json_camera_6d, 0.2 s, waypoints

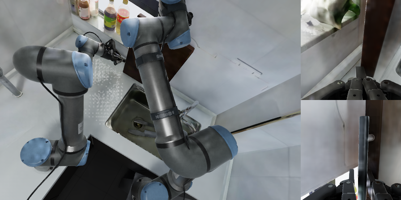R 75 -356 760, 5 -12 99, -52 85 12, 19. L -183 -276 1102, 68 16 72, 17 91 -37, 0. Camera 1210, 28 -41 -87
{"right": {"position": [0.075, -0.356, 0.760], "rotation": [0.853, 0.521, 0.022, -0.519, 0.845, 0.124], "gripper": 0.019}, "left": {"position": [-0.183, -0.276, 1.102], "rotation": [0.714, -0.376, -0.591, 0.174, 0.913, -0.370], "gripper": 0.000}}

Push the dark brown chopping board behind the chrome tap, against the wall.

{"right": {"position": [0.099, -0.341, 0.759], "rotation": [0.858, 0.512, 0.029, -0.511, 0.849, 0.131], "gripper": 0.019}, "left": {"position": [-0.159, -0.261, 1.104], "rotation": [0.714, -0.376, -0.590, 0.171, 0.911, -0.374], "gripper": 0.000}}
